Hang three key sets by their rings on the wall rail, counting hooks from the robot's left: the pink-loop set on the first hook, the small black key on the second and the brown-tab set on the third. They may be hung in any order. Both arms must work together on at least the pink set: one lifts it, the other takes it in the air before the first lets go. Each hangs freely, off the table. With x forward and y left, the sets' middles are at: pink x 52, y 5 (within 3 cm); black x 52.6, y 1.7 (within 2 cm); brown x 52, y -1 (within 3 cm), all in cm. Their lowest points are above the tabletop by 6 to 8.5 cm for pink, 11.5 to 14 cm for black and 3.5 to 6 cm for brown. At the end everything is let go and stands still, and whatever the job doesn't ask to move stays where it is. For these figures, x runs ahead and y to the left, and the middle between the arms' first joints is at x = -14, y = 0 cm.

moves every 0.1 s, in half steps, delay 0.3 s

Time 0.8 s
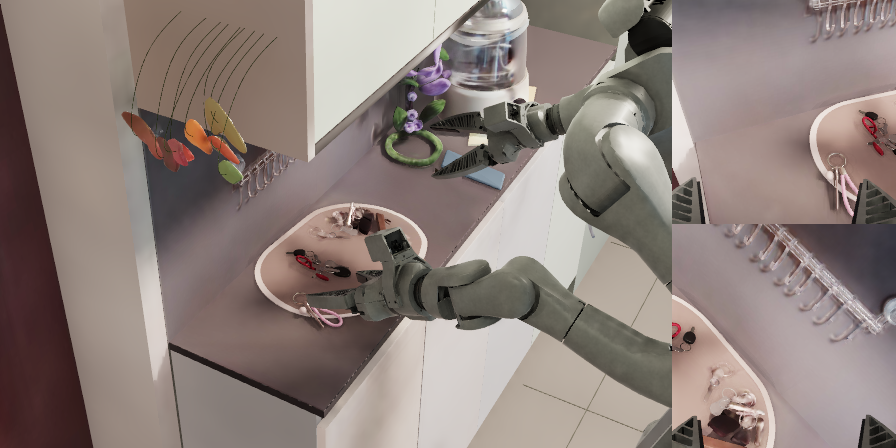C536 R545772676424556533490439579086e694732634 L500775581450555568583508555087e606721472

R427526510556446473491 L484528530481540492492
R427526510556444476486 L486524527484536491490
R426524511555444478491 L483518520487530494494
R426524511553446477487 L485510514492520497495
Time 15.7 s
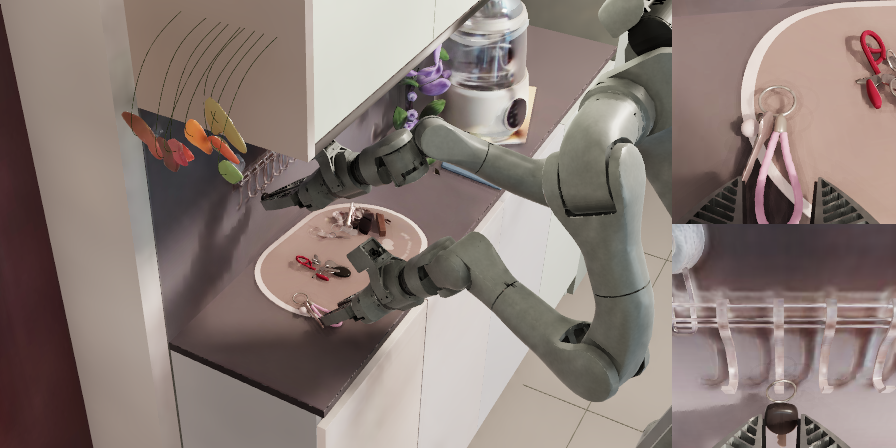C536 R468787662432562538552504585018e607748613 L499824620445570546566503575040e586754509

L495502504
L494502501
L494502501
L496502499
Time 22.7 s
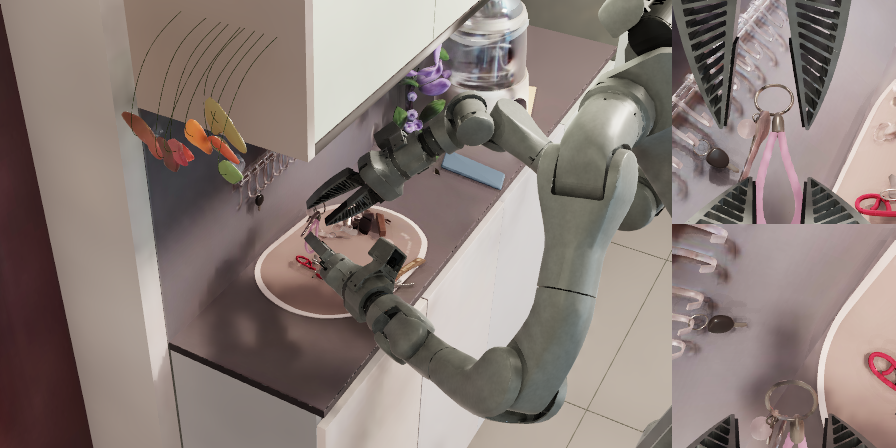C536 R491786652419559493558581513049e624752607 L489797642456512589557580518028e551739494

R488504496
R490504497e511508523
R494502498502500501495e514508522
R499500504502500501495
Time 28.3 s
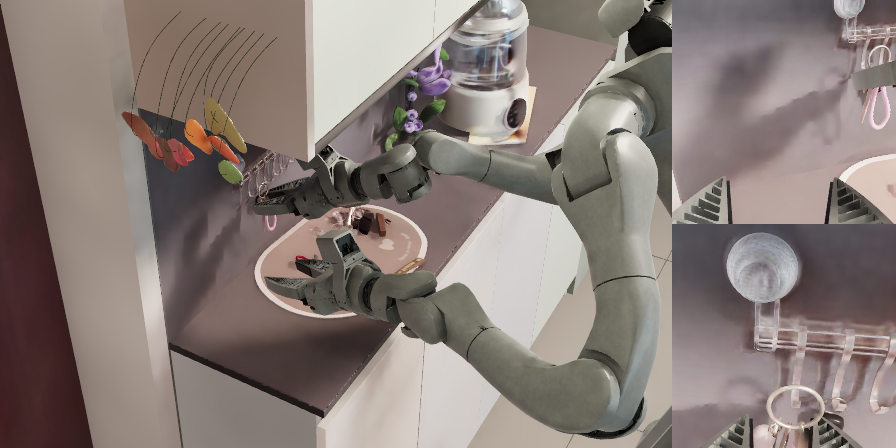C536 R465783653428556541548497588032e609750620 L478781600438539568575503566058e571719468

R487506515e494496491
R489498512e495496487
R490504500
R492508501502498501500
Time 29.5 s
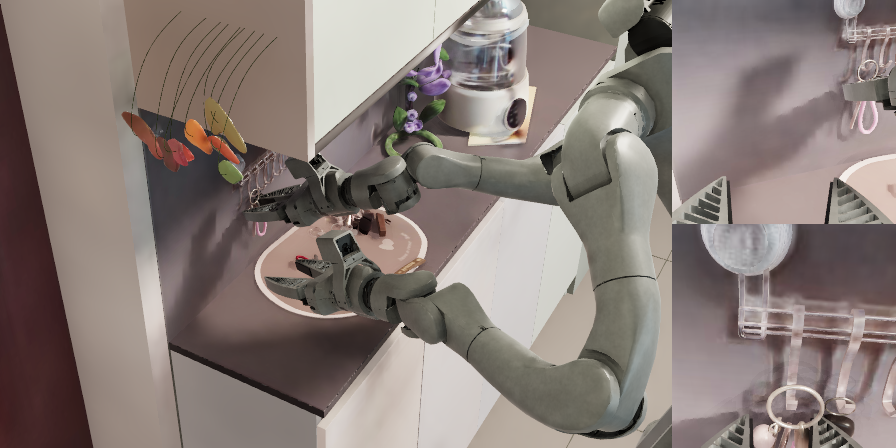C536 R460788657426552542549498587032e608750620 L478781600438539568575503566058e571719468

R499506494
R499500494
R499498494
R499498494
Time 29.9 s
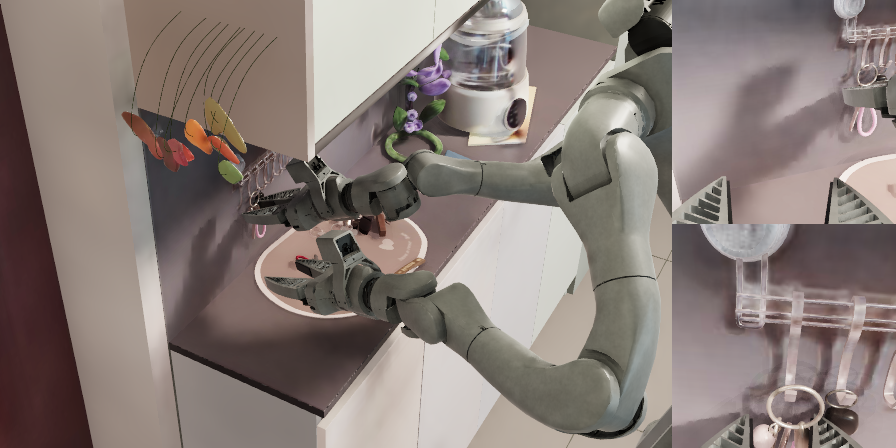C536 R460790658426551543549497587032e608750620 L478781600438539568575503566058e571719468

R499498494
hold
hold
hold
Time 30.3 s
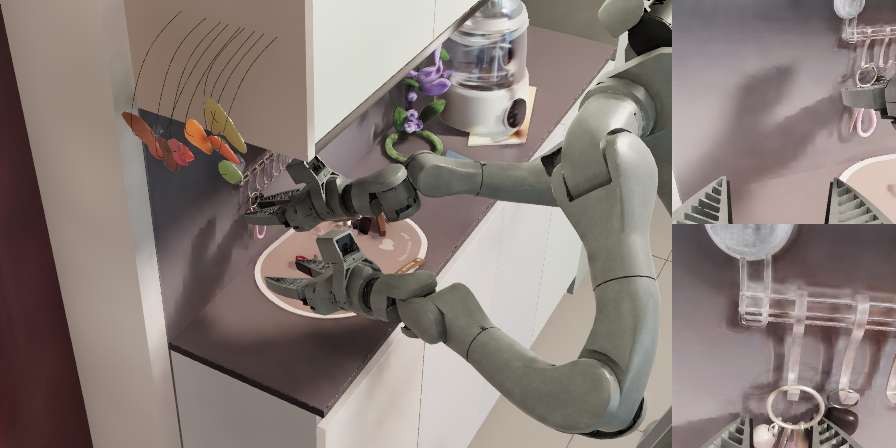C536 R460790657426551543549497587032e608750620 L478781600438539568575503566058e571719468

hold
R500500500500500503514
R500500500500500503512
R500502500500500500507
hold
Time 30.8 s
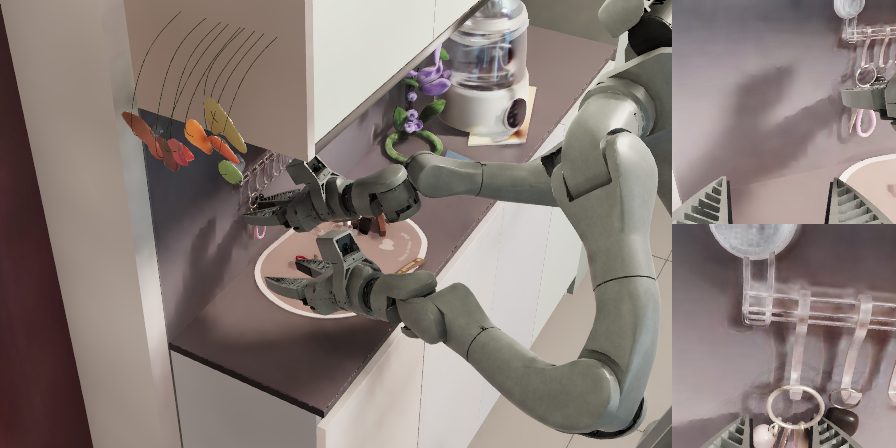C536 R460789657425550543549497587037e609750620 L478781600438539568575503566058e571719468

hold
hold
R510492493
R522484486
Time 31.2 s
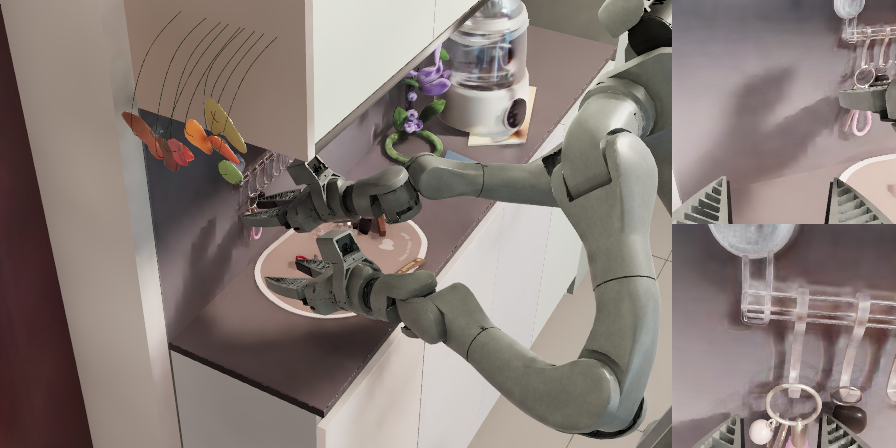C536 R460790657425550543549497587043e609751620 L478781600438539568575503566058e571719468

R548484477500494497500
R567486474500490493500
R590514480497470480500e575526533
R603540490494454471500e576526576
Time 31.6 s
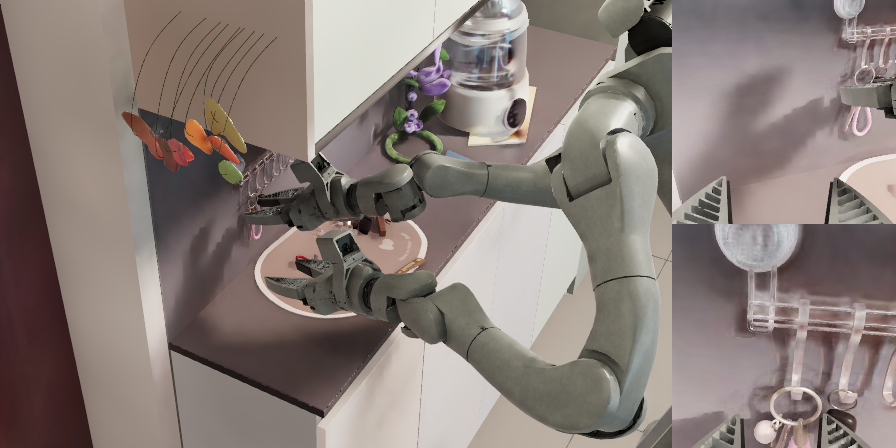C536 R464786655425550542547497588043e614752621 L478781600438539568575503566058e571719468

R616552509494446467495
R617554512497442466495
R617550522500442466495
R612546525499442467500
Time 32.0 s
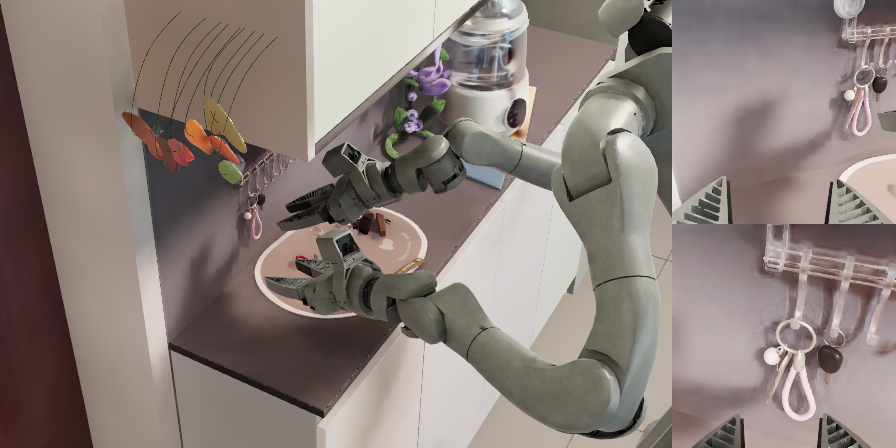C536 R482791649425564516519497598041e626755635 L478781600438539568575503566058e571719468

R610542531503444468500
R609542536508444469500
R606542534514444470500e510388642
R600536546521444473500e497394611
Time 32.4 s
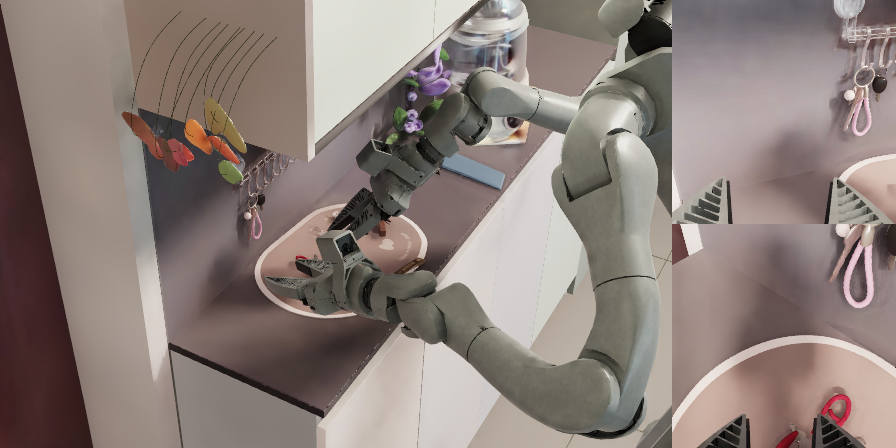C536 R506802649443581484475501597036e634747665 L478781600438539568575503566058e571719468

R577520550521452478495
R559512537517458483495
R537506524511472491500
R517500517506482495500
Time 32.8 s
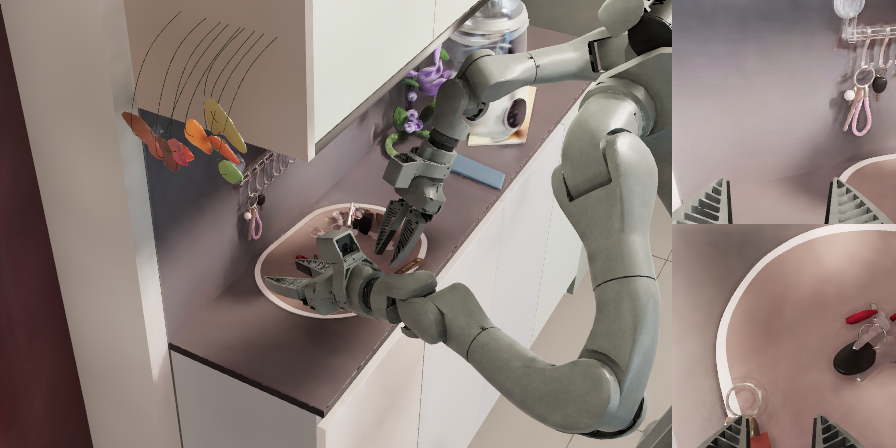C536 R530813650472592474439504579033e636730687 L478781600438539568575503566058e571719468

R507498510504492498500
R497494505
R495496504
R498498503
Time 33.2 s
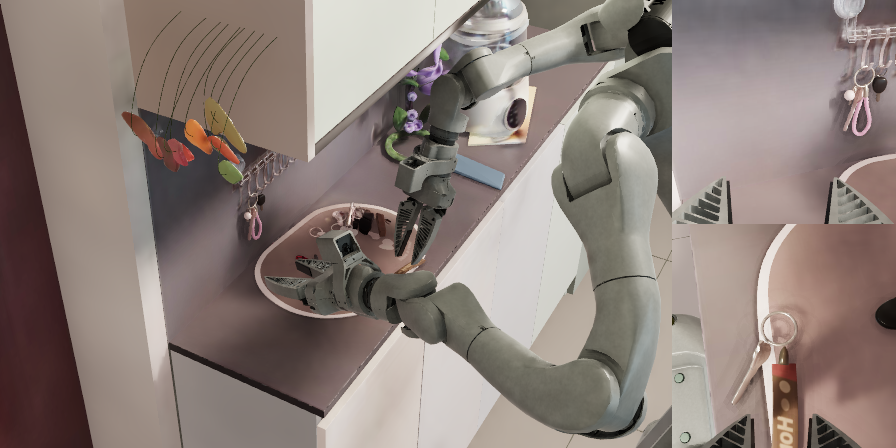C536 R536815653481595475427504569031e634724692 L478781600438539568575503566058e571719468

R498498503
R498498503
R498498503
R496498502
R497498500
R493508495501500498500
R490520490503498495500
R495518489
R494514488502498497500
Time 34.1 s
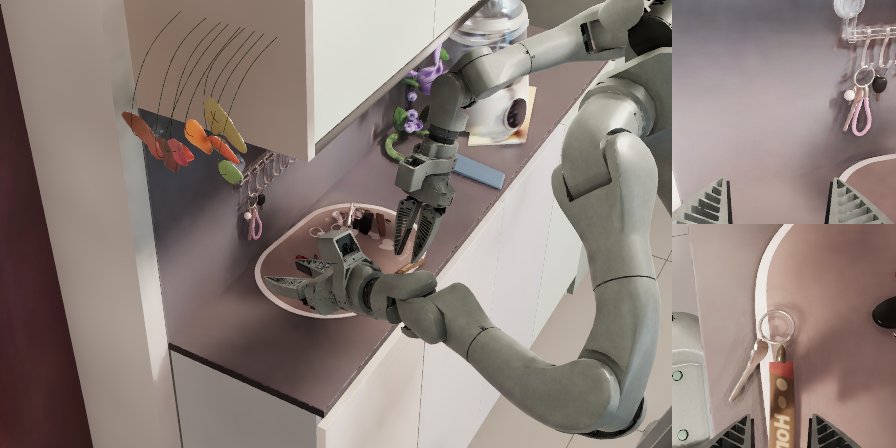C536 R535815653481595476428503569031e633724692 L478781600438539568575503566058e571719468

R496518492
R495518489502500497500
R496516492
R499510492
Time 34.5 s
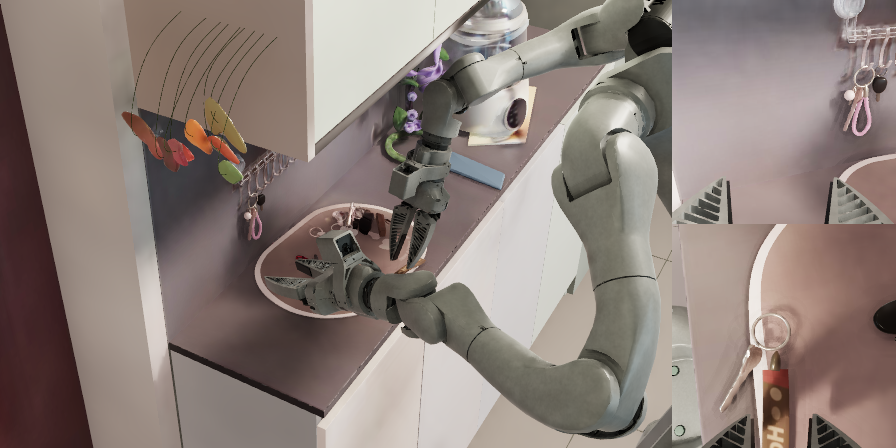C536 R533818652483596478427503568031e629726690 L478781600438539568575503566058e571719468

R502512497
R504514498
R503516495
R505514493
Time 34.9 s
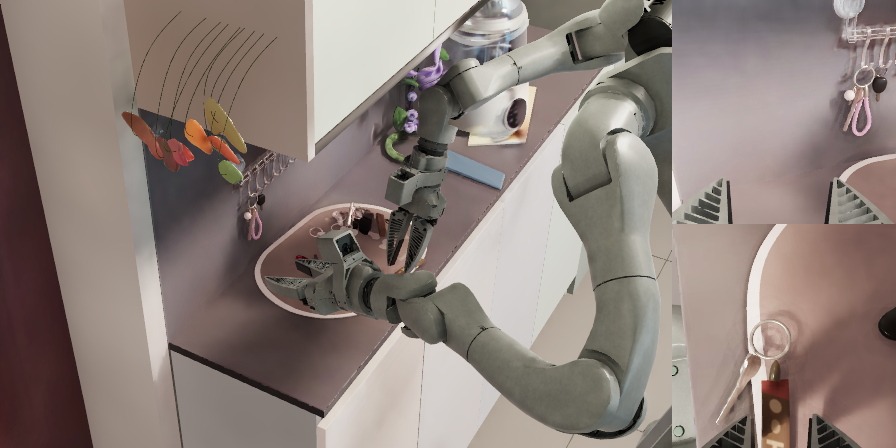C536 R532820651484596479427503569031e627727689 L478781600438539568575503566058e571719468

R505516493
R505514493
R506512492500498497495
R507508493500498497495
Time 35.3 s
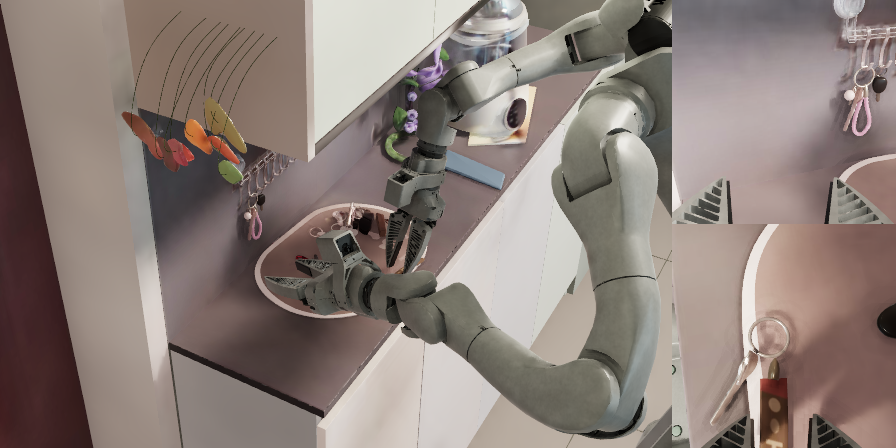C536 R532822651483596479428502569031e627728689 L478781600438539568575503566058e571719468

R505504496501498498495
R504504498500498500495
R503504495498500499495
R503502495498500499495
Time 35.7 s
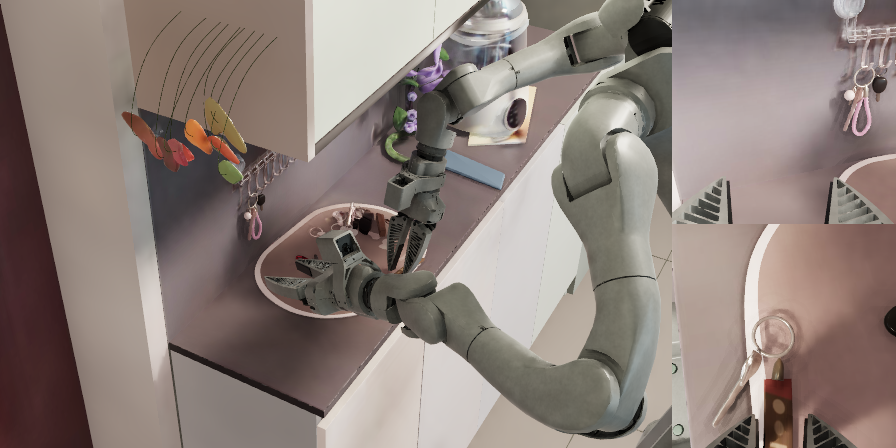C536 R532823651484597479427503568025e627728688 L478781600438539568575503566058e571719468

R504502498501500498495
R504502498500500500495
R504502498500500500495
R503502500500500500495
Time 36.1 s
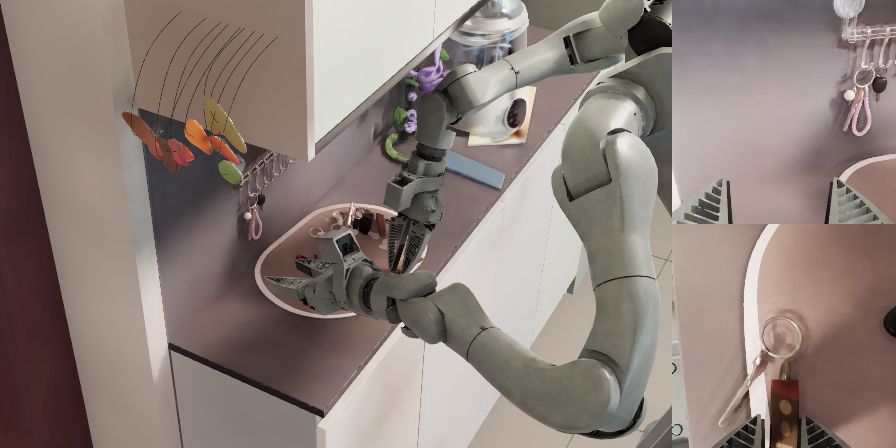C536 R532823651484597479427503568018e627728688 L478781600438539568575503566058e571719468

R501502498498500499508
hold
hold
hold
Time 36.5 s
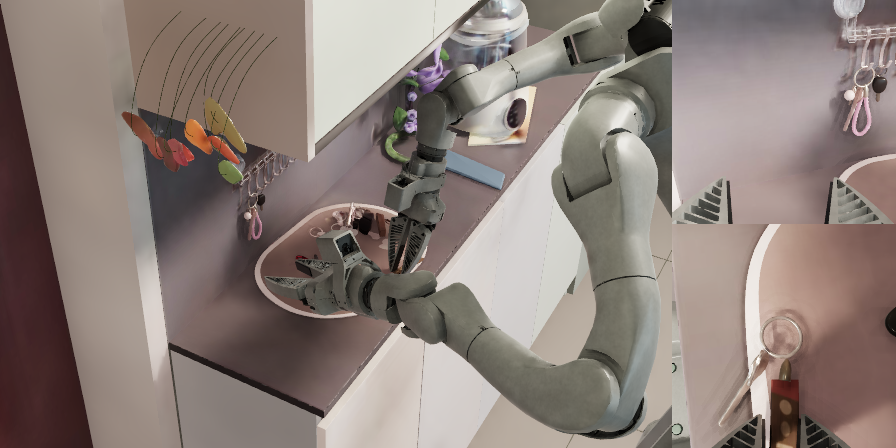C536 R532823651484597479427503568018e627728688 L478781600438539568575503566058e571719468

hold
R502478501495508507500
R500456503489516512500
R485448511486530527500
R469450512483540537500
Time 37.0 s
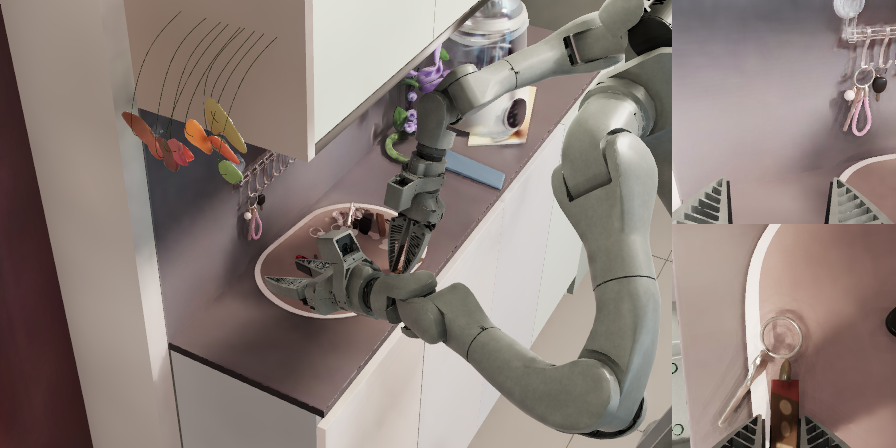C536 R532821650482596478428503569018e630728688 L478781600438539568575503566058e571719468

R471470506481544541500
R467482501483544542500
R461486499482544543500
R455480498480544545500
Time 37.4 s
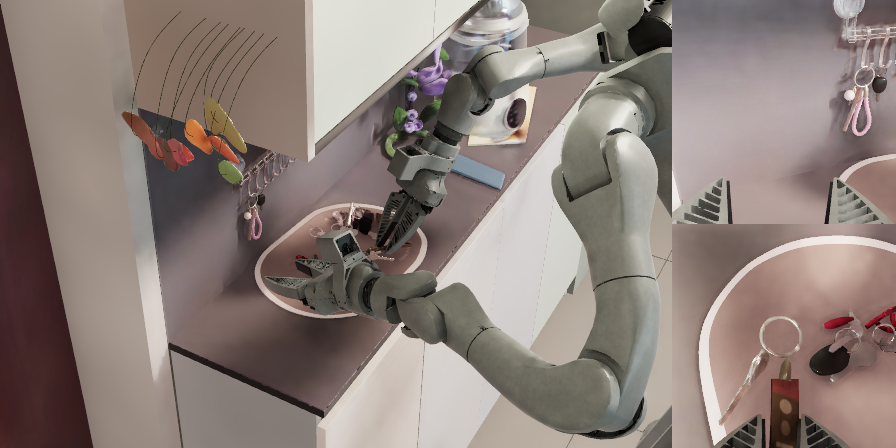C536 R522807654451584476449495586018e646730686 L478781600438539568575503566058e571719468

R449476503485546546500
R441472507492546546500e536572391
R429468514501548547500e504582373
R422466516505548548500
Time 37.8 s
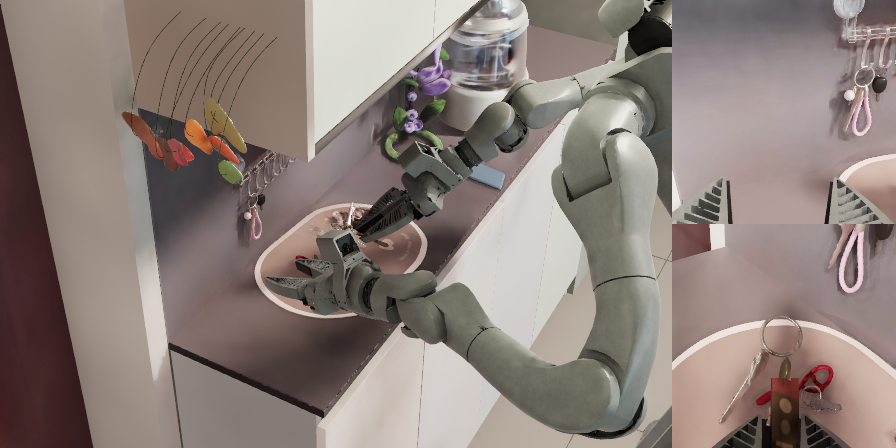C536 R511802656421560490481492598018e661738673 L478781600438539568575503566058e571719468

R418464515508548547500
R413458522510548549500
R413460522510544544500
R415466520512538538500
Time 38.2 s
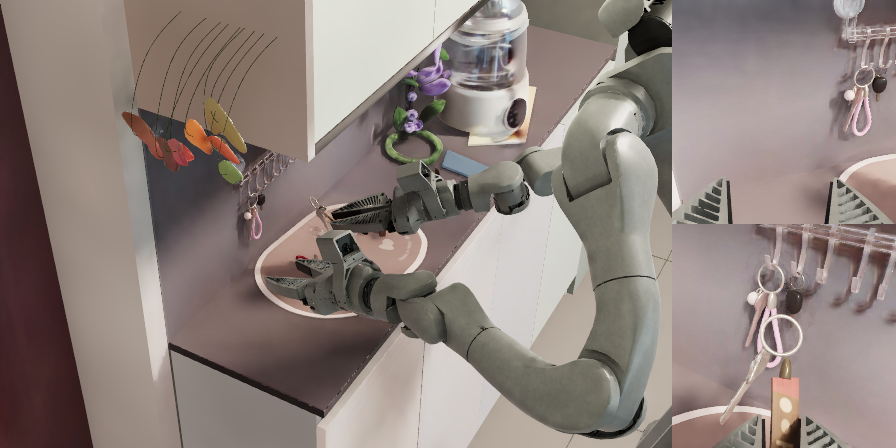C536 R497796661407531522518486597018e656751650 L478781600438539568575503566058e571719468

R432474516509526526500
R450480509507516517500e394488442
R472484505503508510495e442490464
R489492505499504504495
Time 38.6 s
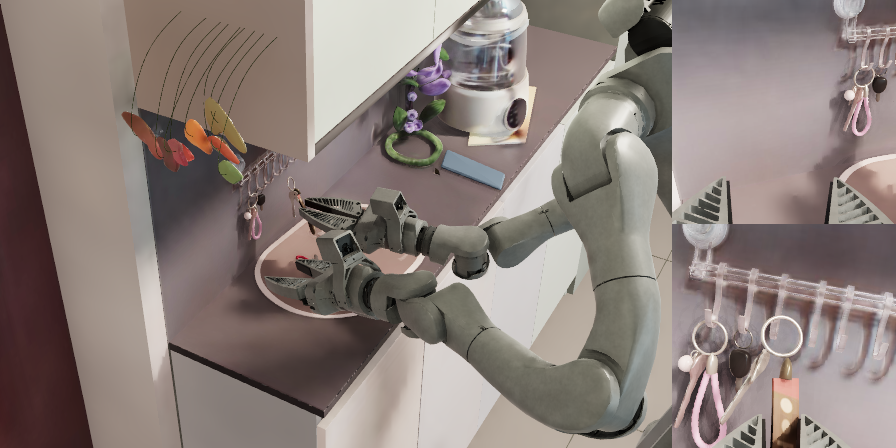C536 R483792665412505548546486587015e636757630 L478781600438539568575503566058e571719468

R500500500500500500495
R500500500500500500495
R500498500500500500495
hold
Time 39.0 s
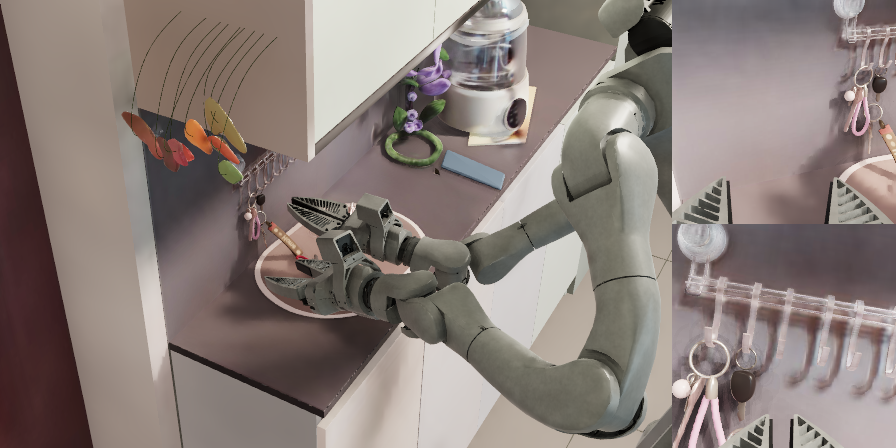C536 R479791665413501550549486586007e626756625 L478781600438539568575503566058e571719468

hold
hold
hold
R517498500500500500507
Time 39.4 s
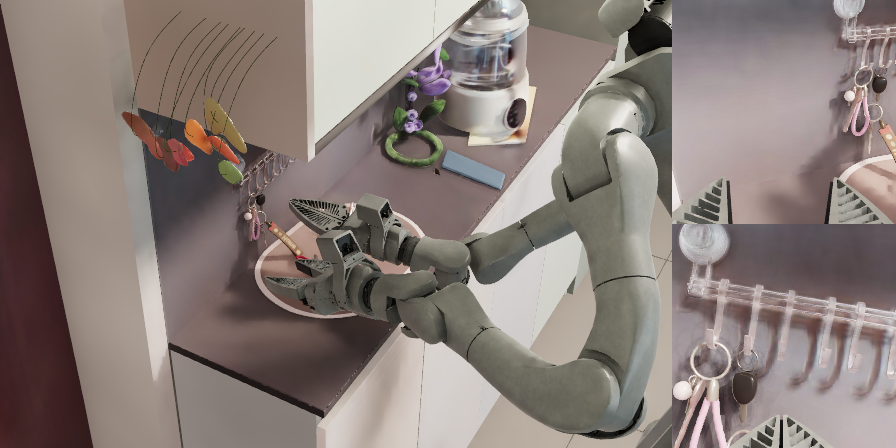C536 R479791664413501550549486586000e628756625 L478781600438539568575503566058e571719468

R534496497500500500507
R564494499500500497515
R586490502498500496513
R594492520493494490516e631496509 L503508520503500495500
R592492536487490484511e639484525 L505516538507500493500
R595494543482486480515 L504528564512498486495
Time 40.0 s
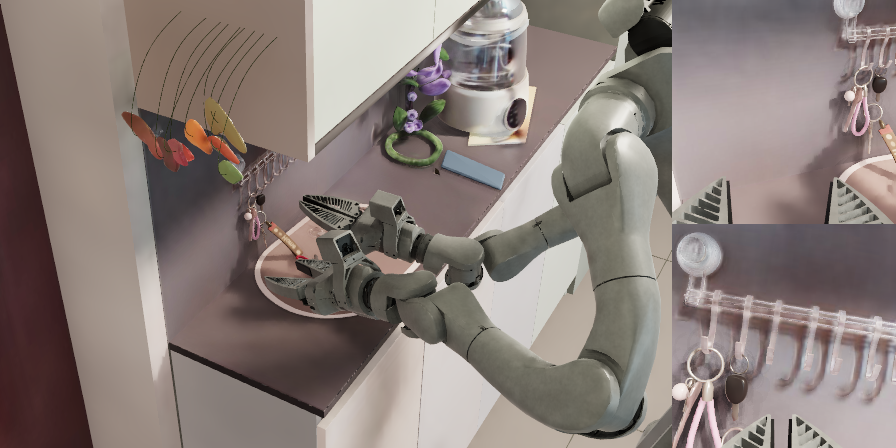C536 R490788664413502549549487586013e640757627 L478781600438539568575503566058e571721469

R594490544482484477511 L502536587517498483495
R591486548485484477515 L498534599520498482494
R590488542485484477511 L495532600520498482495
R589488541482482477515e594430561 L499528602521498481494
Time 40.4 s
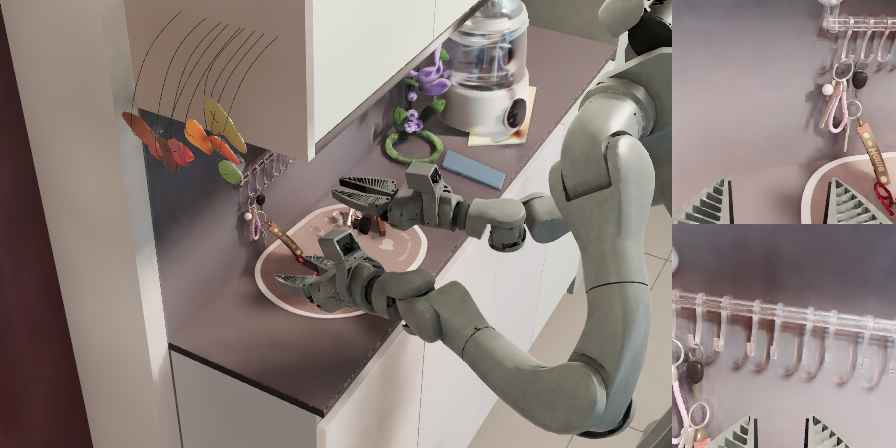C536 R507784674410518541540492591031e665752635 L482788612443540571575491565053e568728475

R588490538482482477511e584422557 L499530602521498481494
R581500528483484478513 L496532603520498482494
R571504521487486481509 L493534600518498481494e492554590
R551504511490490486507 L479538598514498483494e483546596
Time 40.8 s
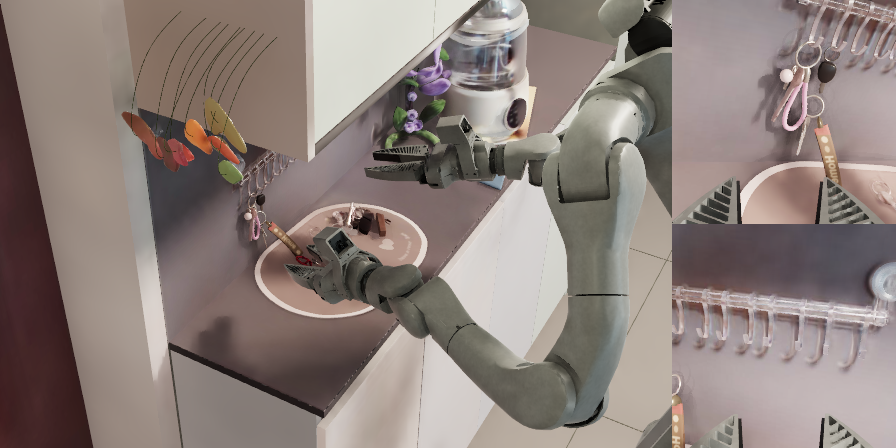C536 R523779686410535528530499596049e683740648 L485797633448539576572472563044e564741490

R533508502494494491500 L471544597510500485500
R516506502496498495500 L464536582509500491500
R506504499 L462526571507498493500
L473518549505500496500
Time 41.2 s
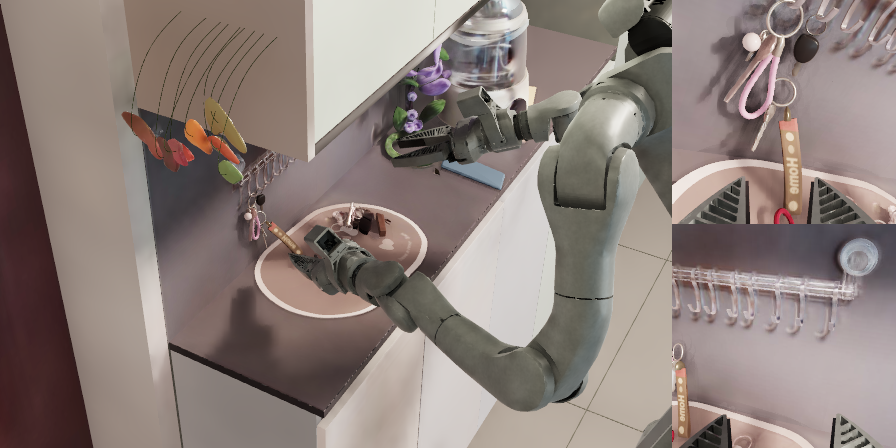C536 R533778690413545519523504597059e691730655 L483807652453538580567457560035e561749506

L481508533504500498500
L490502515
L495498507
hold
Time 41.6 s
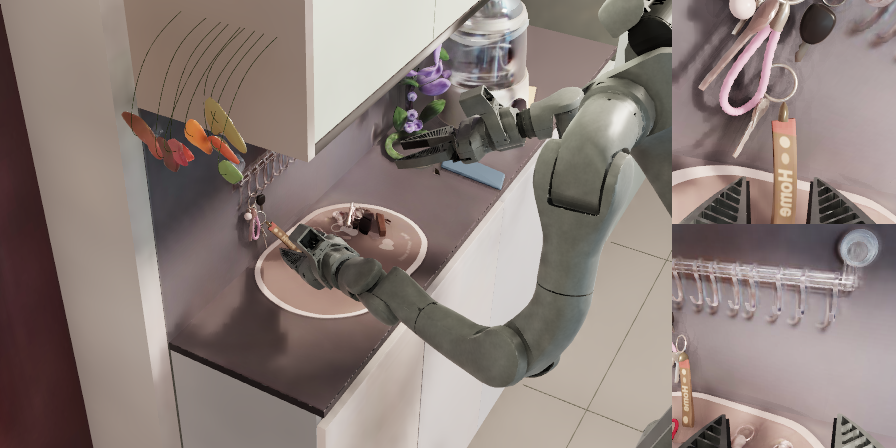C536 R534779690413546518523504597059e692729656 L478811662454537581565451558035e556752517

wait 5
L494504515500496500500
L489508529497490500500
L492504521500492500500
L492500519500496500500
